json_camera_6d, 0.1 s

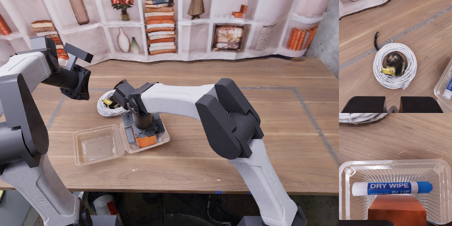R -80 100 761, -8 38 92, 94 -27 19, 73. L -288 -52 738, 33 8 94, 84 43 -33, 0. Camera 638, -2 -68 -73
{"right": {"position": [-0.080, 0.100, 0.761], "rotation": [-0.323, -0.885, 0.334, 0.943, -0.270, 0.195], "gripper": 0.073}, "left": {"position": [-0.288, -0.052, 0.738], "rotation": [0.429, -0.900, -0.075, 0.842, 0.428, -0.328], "gripper": 0.000}}

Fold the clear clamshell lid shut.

{"right": {"position": [-0.077, 0.111, 0.767], "rotation": [-0.328, -0.874, 0.358, 0.942, -0.273, 0.196], "gripper": 0.074}, "left": {"position": [-0.296, -0.021, 0.710], "rotation": [0.437, -0.895, -0.089, 0.821, 0.437, -0.368], "gripper": 0.000}}
